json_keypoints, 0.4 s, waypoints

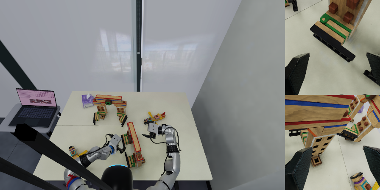R 383 -114 202, 34 85 -41, 91 -18 38, 69. L 326 46 105, 60 -42 -68, -58 -81 -1, 81. Camera -62 -68 1000, 68 -4 -73, -3 -100 2
{"right": {"points": [342.1, -216.2, 250.8, 342.1, -106.4, 185.0, 423.1, -122.2, 219.4]}, "left": {"points": [254.8, 96.2, 187.3, 296.9, 4.7, 104.7, 355.9, 86.9, 105.7]}}

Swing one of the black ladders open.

{"right": {"points": [342.3, -216.5, 250.8, 341.8, -106.6, 184.8, 423.7, -122.4, 219.7]}, "left": {"points": [259.4, 97.3, 192.0, 303.9, 5.5, 111.0, 361.7, 88.8, 111.9]}}
